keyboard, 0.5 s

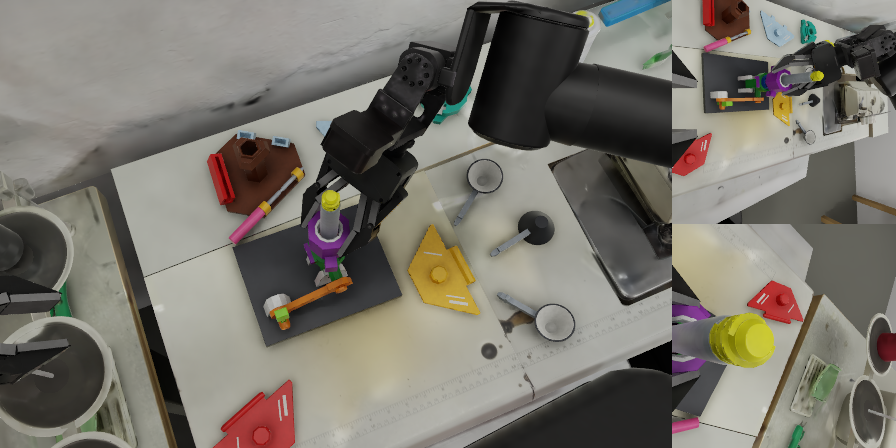R -6 642 228, -46 71 -54, -77 -3 63, 46. L -229 465 87, 68 70 22, 31 0 -95, 32. Camera 799, 0 94 35, 100 0 0

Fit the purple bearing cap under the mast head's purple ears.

R> f5 x46
